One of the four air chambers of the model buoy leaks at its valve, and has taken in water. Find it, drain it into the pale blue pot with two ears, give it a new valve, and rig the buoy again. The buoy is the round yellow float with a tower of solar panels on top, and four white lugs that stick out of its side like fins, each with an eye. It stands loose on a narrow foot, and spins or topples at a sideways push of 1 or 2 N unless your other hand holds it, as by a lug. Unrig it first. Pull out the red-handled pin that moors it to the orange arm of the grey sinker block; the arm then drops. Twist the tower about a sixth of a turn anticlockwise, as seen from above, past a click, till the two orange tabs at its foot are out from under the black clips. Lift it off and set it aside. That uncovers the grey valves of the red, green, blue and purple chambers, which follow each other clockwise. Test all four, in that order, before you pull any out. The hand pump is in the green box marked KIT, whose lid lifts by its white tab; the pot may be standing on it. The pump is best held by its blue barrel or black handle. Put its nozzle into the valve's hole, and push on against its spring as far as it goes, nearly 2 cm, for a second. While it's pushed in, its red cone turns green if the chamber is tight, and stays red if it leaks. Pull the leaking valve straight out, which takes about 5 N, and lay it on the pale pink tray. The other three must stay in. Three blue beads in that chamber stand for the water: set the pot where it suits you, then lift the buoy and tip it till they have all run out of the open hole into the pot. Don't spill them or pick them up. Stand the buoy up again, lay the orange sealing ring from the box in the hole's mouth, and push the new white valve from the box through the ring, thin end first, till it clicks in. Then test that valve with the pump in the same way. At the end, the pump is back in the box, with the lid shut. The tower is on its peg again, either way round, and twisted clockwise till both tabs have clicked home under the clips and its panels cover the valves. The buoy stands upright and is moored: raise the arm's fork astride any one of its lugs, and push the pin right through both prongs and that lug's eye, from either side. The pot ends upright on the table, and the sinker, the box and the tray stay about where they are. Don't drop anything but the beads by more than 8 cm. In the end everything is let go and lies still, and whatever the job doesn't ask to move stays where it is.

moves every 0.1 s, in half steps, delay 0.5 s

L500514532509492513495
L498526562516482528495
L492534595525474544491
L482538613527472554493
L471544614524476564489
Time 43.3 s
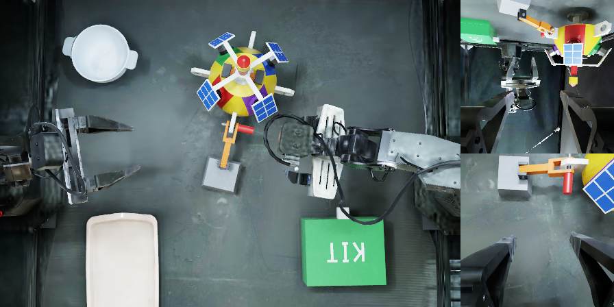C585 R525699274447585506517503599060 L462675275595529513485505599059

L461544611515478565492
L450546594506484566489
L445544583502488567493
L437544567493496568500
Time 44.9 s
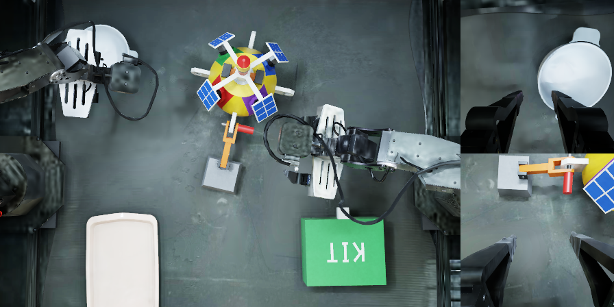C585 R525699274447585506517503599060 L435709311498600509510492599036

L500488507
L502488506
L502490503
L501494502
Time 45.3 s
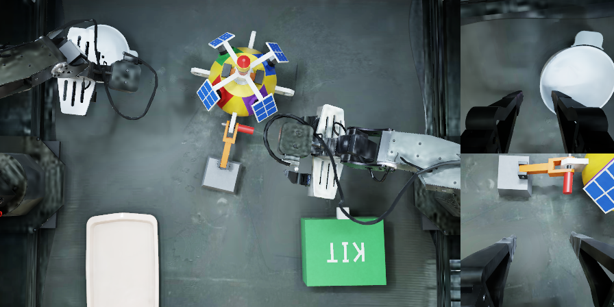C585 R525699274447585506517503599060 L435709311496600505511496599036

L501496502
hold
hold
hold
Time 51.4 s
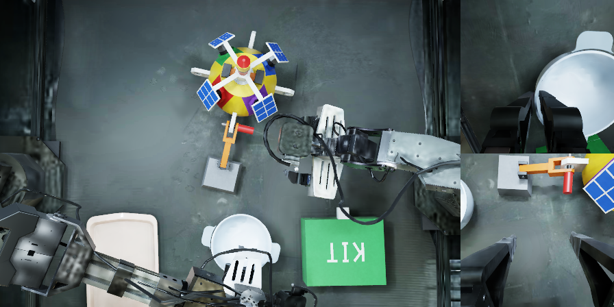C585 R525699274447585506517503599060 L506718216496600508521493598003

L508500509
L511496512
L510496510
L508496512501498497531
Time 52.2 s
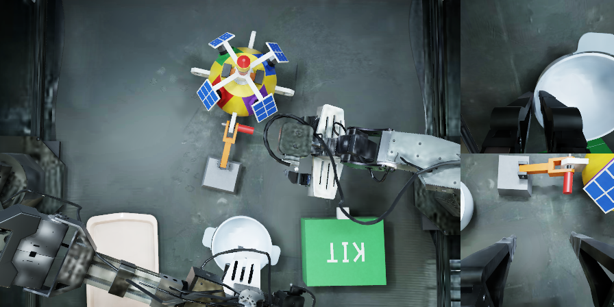C585 R525699274447585506517503599060 L506720216497600508521493598003

L506488506
L504486502
L506488501
L504490499
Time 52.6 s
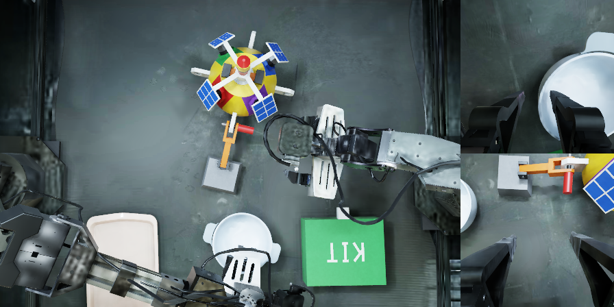C585 R525699274447585506517503599060 L506721216497600509521492598032

L504490499
L503492501
L503492501
L502496499
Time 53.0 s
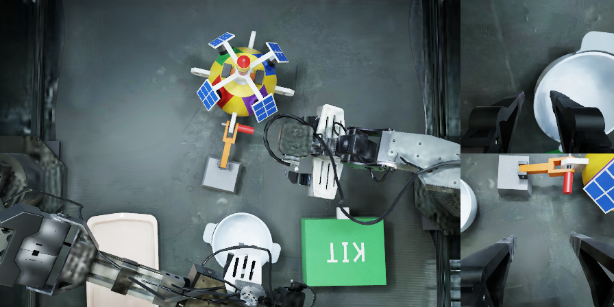C585 R525699274447585506517503599060 L506721217497600509520492598032

hold
hold
hold
L501486497
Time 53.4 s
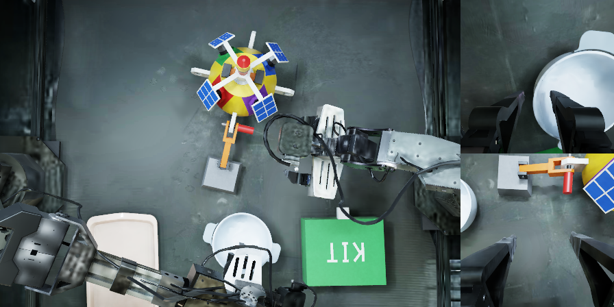C585 R525699274447585506516503599060 L507720217498600509520492598032

L499474496
L499450496
L498434494
L491420516494502502500
L482416534488504503500
L466412571479506505500
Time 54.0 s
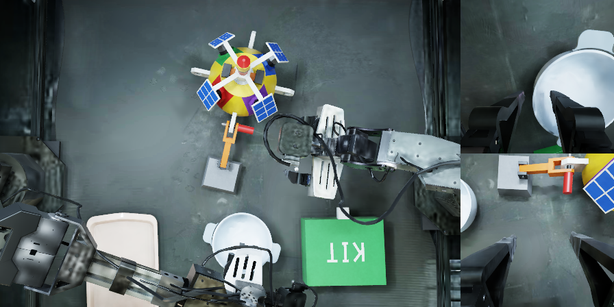C585 R525699274447585506516503599060 L507719217498600509520492598032

L450416601472506505500
R473510485503490512493 L431424612468506502500
R444520468507480524493 L419430608466508499500
R426532458516478538485 L405438596463510491500
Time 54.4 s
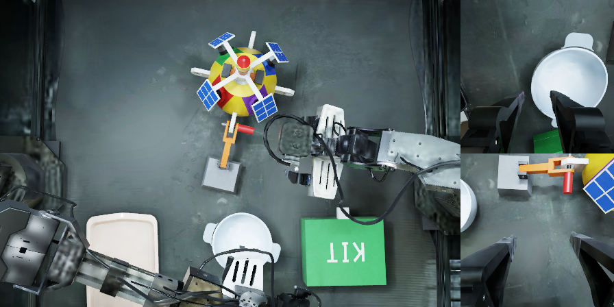C585 R525699274447585506516503599060 L506707218498600507522494597032

R422536459522480543489 L399442586460510484500
R435536479534488542483 L395442581458510470500
R452536496543494539489 L397440577459508460500
R477534523551508528489 L418440568464506447500
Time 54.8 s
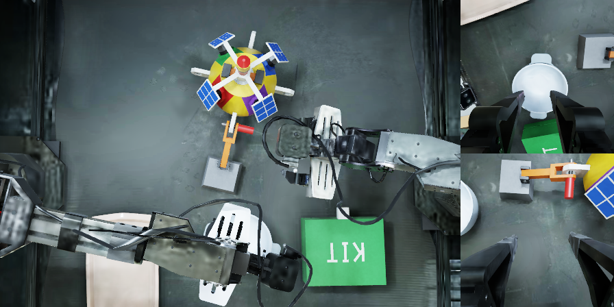C585 R520700272441581505511502599054 L497689237498599488528512595032

R497534538556514522494 L438440561472506437500
R521526549559518516500 L467438558483502432500
R534520554562520509500 L487436562492498431500
R540510548557518502500 L516456581495496431500
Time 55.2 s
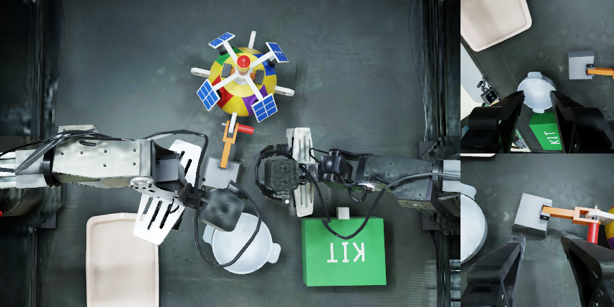C585 R507705267421561510500484599033 L479675253514592464541527587032

R544508543549518498500 L536478599496496433500
R537504530537514497500 L551528615490492446500
R532504522527510496500 L561566623484488458500
R519502511513506498500 L558602618478484471500
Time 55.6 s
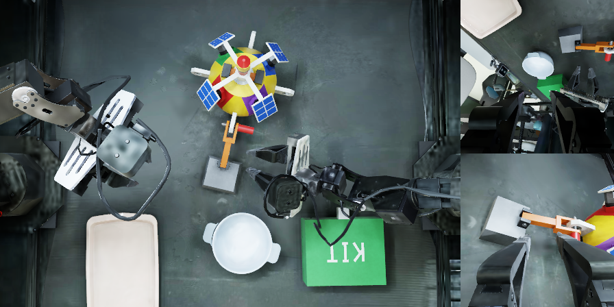C585 R507707274417543535511450586027 L470659266550575456554513583032

R512504504 L550620613475482478500
R508504502 L536636603474480486500
R507504500 L526644596473478489500
R509506499 L514652585475476495500
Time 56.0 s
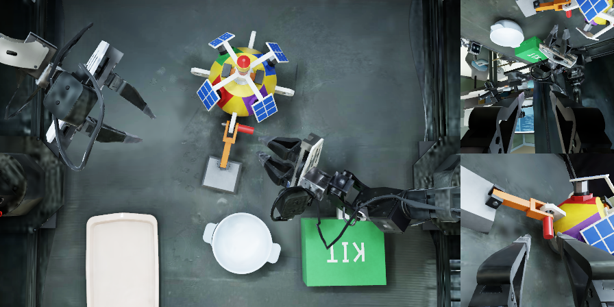C585 R512707280420533551518432571027 L475655281573554458555490583032

R506506498 L506660573474476498500
R503502498 L498650554477478501500
R503502498 L492638539478480503500
L491608523481484503500
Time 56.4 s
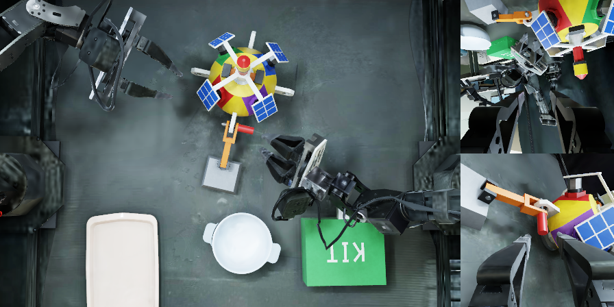C585 R513707281421530554519429568027 L482674303585537463544488589032

L492588513483486504500
L492558503486492505500
L494538494488496503500
L494528492489498502500
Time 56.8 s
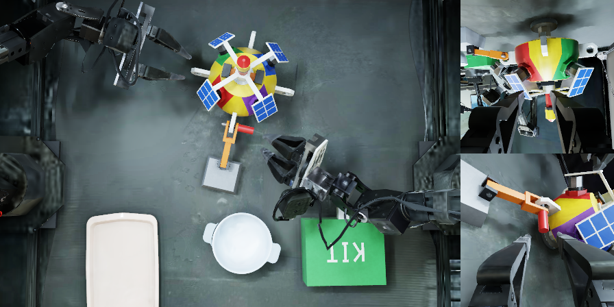C585 R514707281422531554519429568027 L482696315590533471533493594032

L496526491489498502500
L496524491489498502500
L496526491489498502500
L497518492491498501500
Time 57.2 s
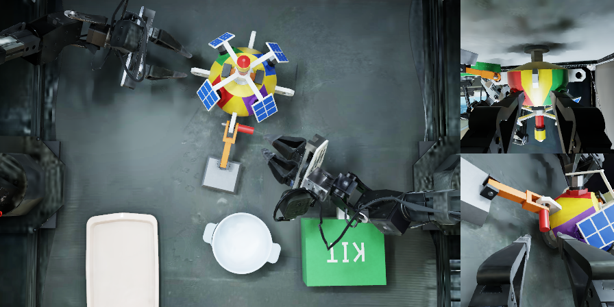C585 R514707281422531554518429568027 L482704318591533474529496596032

L499508496
L499506496
hold
hold
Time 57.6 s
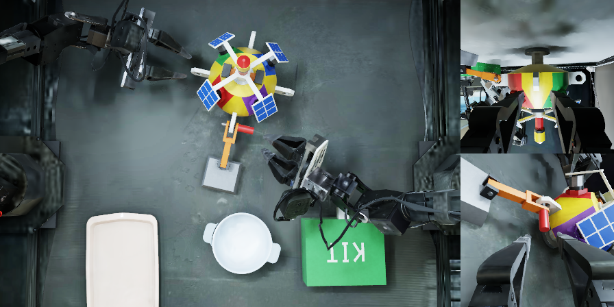C585 R514707281422531554518429568027 L481706318591534474528498596032

hold
hold
hold
hold
